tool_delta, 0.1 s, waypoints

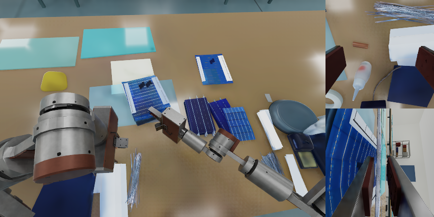R -13 599 284, -75 17 64, -7 -98 18, 12. L -128 508 104, 1 100 1, 4 1 -100, 71. Camera 676, 5 89 44, 100 -5 0

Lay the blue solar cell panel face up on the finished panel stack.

R501497500504500500540 L500500500498501500498
